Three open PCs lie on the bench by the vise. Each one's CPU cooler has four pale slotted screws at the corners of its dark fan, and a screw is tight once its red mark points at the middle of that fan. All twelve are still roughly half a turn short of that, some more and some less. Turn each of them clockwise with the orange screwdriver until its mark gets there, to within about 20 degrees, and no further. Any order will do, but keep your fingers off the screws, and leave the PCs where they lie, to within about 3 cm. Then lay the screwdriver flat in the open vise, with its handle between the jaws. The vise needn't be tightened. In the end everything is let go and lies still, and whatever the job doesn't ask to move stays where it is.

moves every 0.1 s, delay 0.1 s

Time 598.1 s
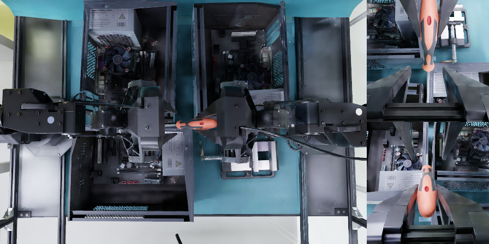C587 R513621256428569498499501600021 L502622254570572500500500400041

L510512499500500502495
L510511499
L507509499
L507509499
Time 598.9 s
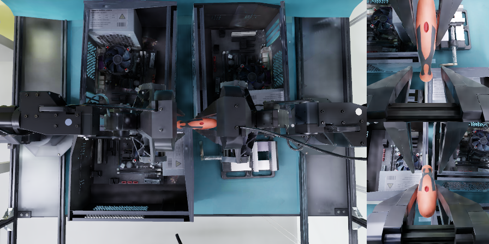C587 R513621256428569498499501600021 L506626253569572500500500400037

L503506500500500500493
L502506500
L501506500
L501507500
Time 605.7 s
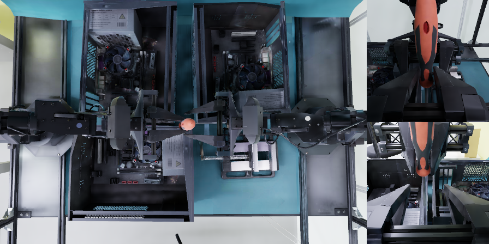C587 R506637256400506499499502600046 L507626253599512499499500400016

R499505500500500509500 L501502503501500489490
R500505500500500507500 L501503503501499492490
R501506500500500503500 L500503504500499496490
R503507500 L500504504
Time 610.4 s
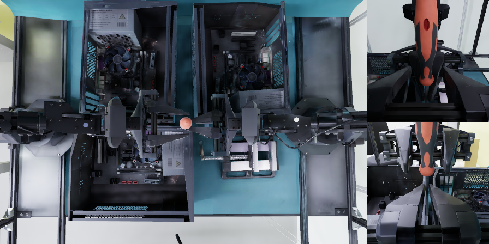C587 R505639256400499499499501600004 L507627254600502500500501400041

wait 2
R500502500 L492499500
R500502500 L483499500
R498502496498499497498 L470500500
R496502492497498494498 L461501500
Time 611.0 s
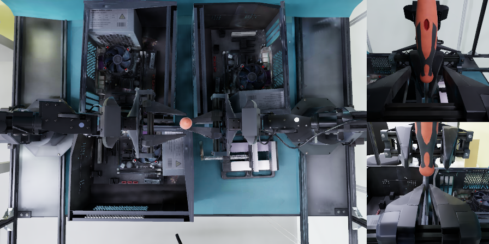C587 R505640256400500499499501600004 L503626254600502500500501400041

R496500492497498494498 L468502500
R494495488496498493498 L468502500500500504500
R494495484494497490498 L464501500500500506500
R494494484493497490498 L467501499501500506500
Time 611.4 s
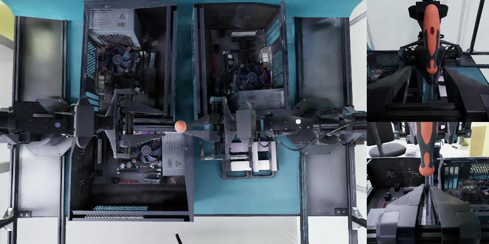C587 R504642252401511496497507600004 L490624254600504500500501400041

R497494483493497489498 L466499500500500508500
R498494483493498489498 L464498500500500512500
R499494482493498489498 L465497501501500512500
R501493481493498489498 L465497501501500513500
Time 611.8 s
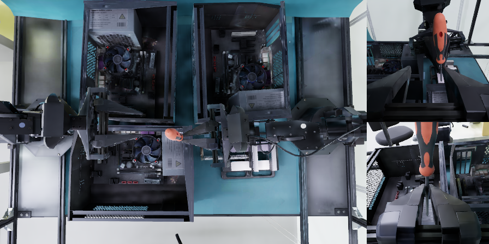C587 R504642246404525491495515599004 L478621254599514500500501400041

R503493481492498488498 L464493500500501513500
R504493483492499489498 L467491498499501512500
R508493480491499487498 L471492498498501510500
R511494477490500485498 L474493499499501510500
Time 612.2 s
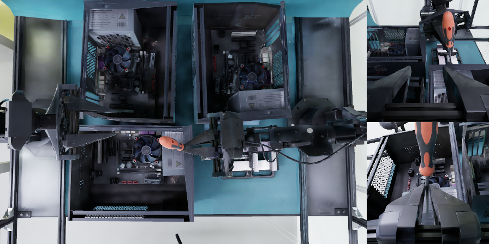C587 R506643240409540486497527596004 L465618254596526500500501400041

R515494475491500484498 L485496500500500507500
R518493475492501483498 L496500500500500504500
R520493477491502483498 L502501499
R522493478491503483498 L503501498
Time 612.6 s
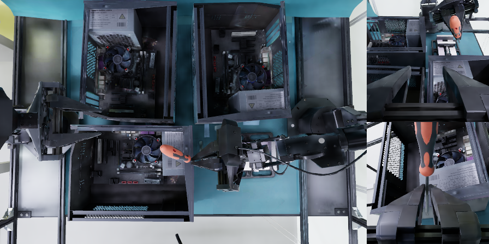C587 R513643231420557481507539592004 L461617254595531501500501400041

R525494479491504483498 L503501498
R526494479491505483498 L504501498
R528494481492506482498 L503502499
R529494482493506482498 L503502498
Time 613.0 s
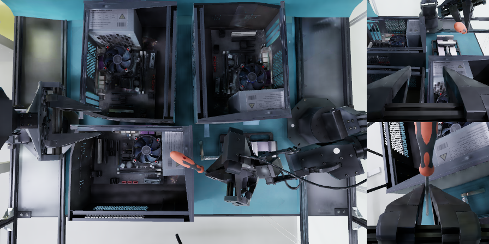C587 R523644223434572479523546586004 L461617254595531501500501400041

R531494484494507483498 L502501499
R531494485494508483498
R532495487495510483498
R532495488496510483498
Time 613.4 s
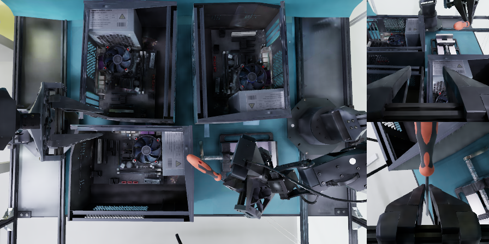C587 R535643218450584478543546578004 L462617254595532500500501400041

R533496489497511483498
R533496491498512484498
R533496493499513484498
R533496495500513485498
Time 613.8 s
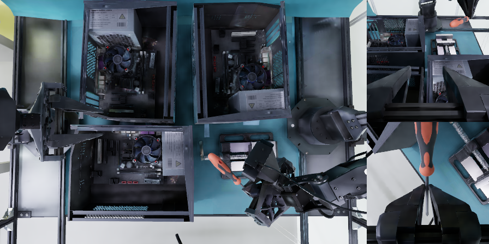C587 R546643214464591481561538569004 L462617254595532500500501400041

R532497496501514486498
R531497497501515486498
R530498498502516487498
R529499499503516487498
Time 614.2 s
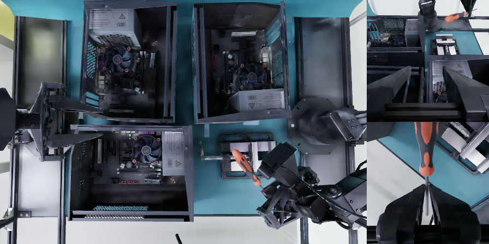C587 R560643212480597487581524554004 L462617254595532500500501400041

R527501500504516488498
R526502501504517489498
R524505501505518490498
R523507502505518491498
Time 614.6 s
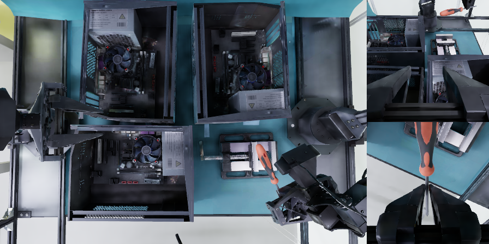C587 R569643212491599493593511534004 L462617254595532500500501400041

R521513503505519492498
R519517504505519493498
R513525505505517494498
R509532504504515496498
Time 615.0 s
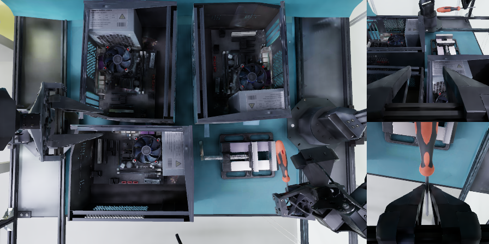C587 R575648212497600498599503511004 L462617254595532500500501400041

R505539503503509497498
R503543502502503498498
R501538502502501498498
R501536502503501497498
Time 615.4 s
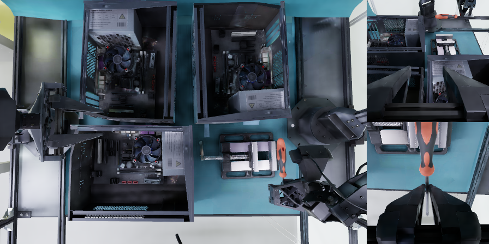C587 R576660212497600498600503504004 L462617254595532500500501400041

R501534502503501497498
R501531502503500498498
R502527503503500498498
R502522503503500498498
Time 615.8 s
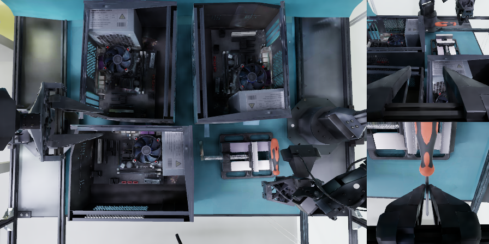C587 R575669212498600498600502504004 L462617254595532500500501400041

R502518503503500498498
R502516503503500498498
R502515503503500497498
R502514503503500497498
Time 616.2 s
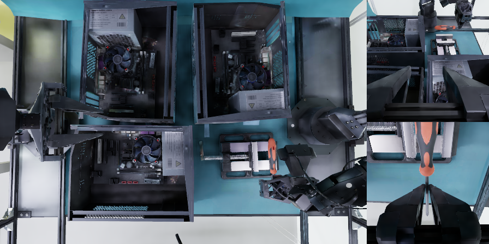C587 R575674212497600498600503504004 L462617254595532500500501400041

R502514503502500497498
R502514503502500498498
R502511503502501498498
R502508504503500498498
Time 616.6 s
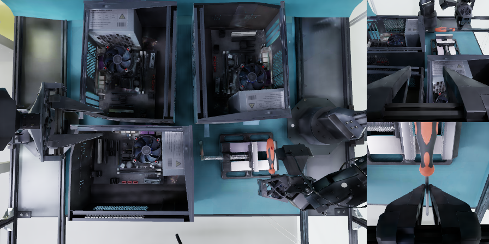C587 R575676211497600498600503503004 L462617254595532500500501400041

R502506504503500497498
R502506504503500497498
R503506504503500497498
R502505504503500498498
R502504503
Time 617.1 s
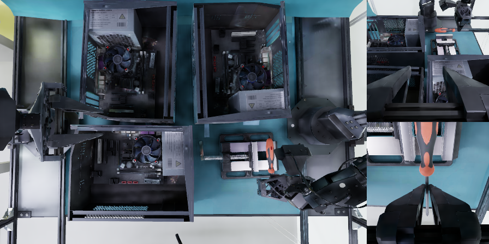C587 R576677212498600499600502503004 L462617254595532500500501400041

R502502502
R500501502
hold
hold
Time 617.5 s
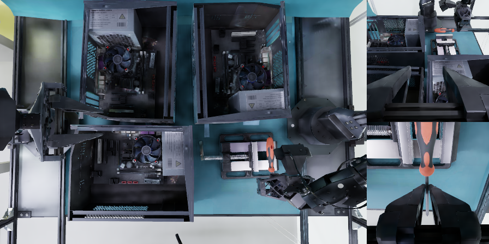C587 R576678212499600500600501504004 L462617254595532500500501400041

hold
R500505500
R500511500
R500519500
R499522500
R500519500
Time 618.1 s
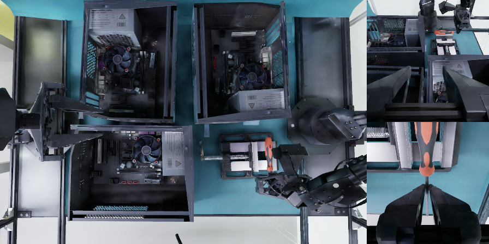C587 R576683212500600501600500503004 L462617254595532500500501400041

R500516500
R500513500
R500512500
R500510500
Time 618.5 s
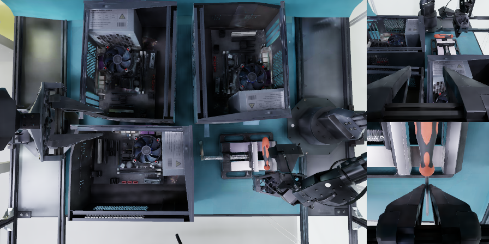C587 R576688212499600501600501504004 L462617254595532500500501400041

R500508500
R500507500
R500508500
R500507500
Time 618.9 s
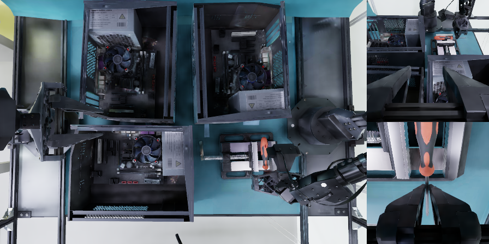C587 R576691212499600501600501504004 L462617254595532500500501400041

R500506500
R500503500
R501502501
hold
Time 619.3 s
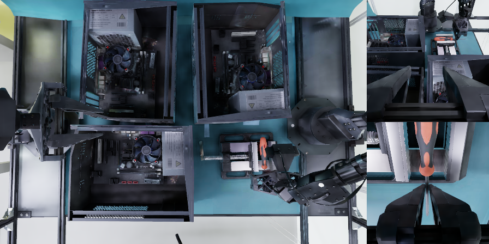C587 R576692212499600501600501503004 L462617254595532500500501400041

hold
hold
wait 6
R500500500500500500523
R500500500500500500523
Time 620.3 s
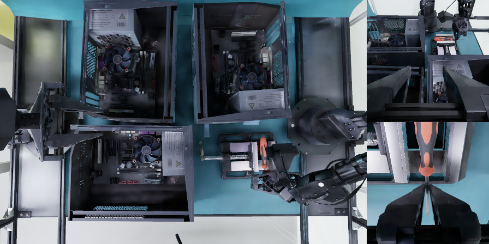C587 R576693212499600501600501503009 L462617254595532500500501400041

R500500500500500500517
hold
hold
hold
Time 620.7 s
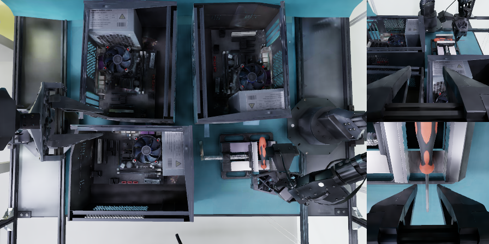C587 R576693212499600501600501503026 L462617254595532500500501400041

hold
R500490500
R500481500
R498463499
R496451497
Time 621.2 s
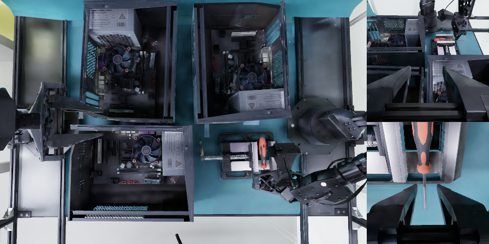C587 R577689213501600502600499503026 L462617254595532500500501400041

R496444496
R497442496
R497441496
R497441497
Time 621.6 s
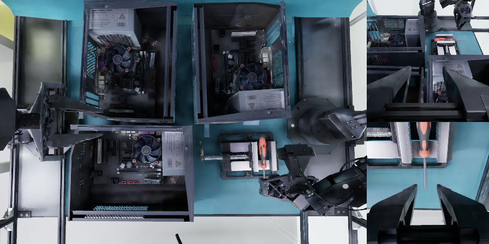C587 R577670213501600502600499503026 L462617254595532500500501400041

R498451497
R498460498
R497475497
R497486497
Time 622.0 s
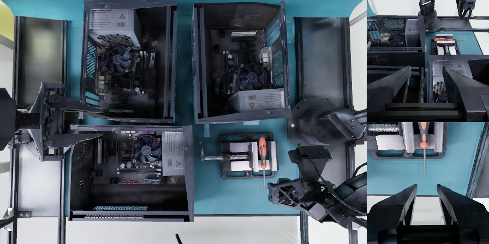C587 R577658213501600502600499503026 L462617254595532500500501400041

R497492497
R497494497
R497494497
R498494497
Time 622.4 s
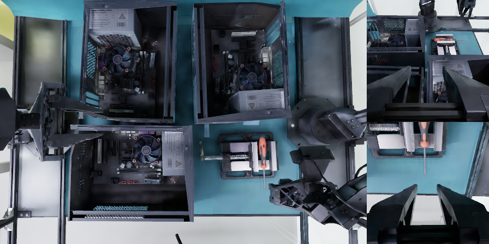C587 R576656213501600501600499503026 L462617254595532500500501400041

R498495498
R499497499
hold
hold
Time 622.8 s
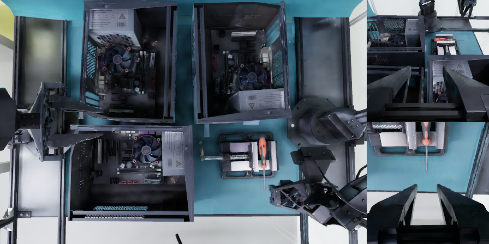C587 R576655212500600501600500503026 L462617254595532500500501400041

hold
hold
hold
hold
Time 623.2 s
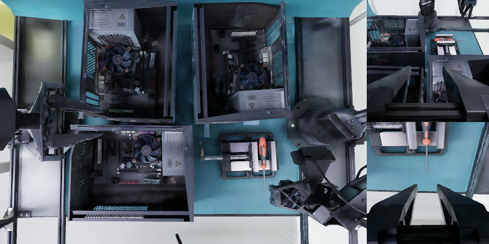C587 R576655212499600500600501503026 L462617254595532500500501400041

hold
hold
hold
hold
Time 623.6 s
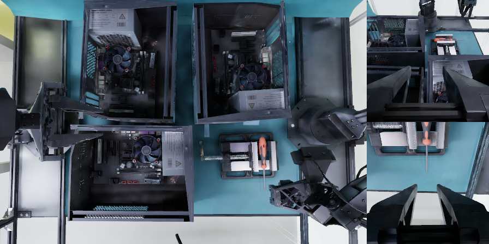C587 R576655212499600501600501503026 L462617254595532500500501400041

hold
hold
hold
hold
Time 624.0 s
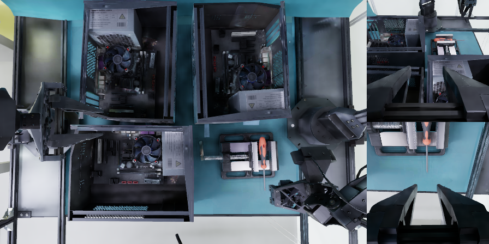C587 R576655212499600501600501503026 L462617254595532500500501400041

done
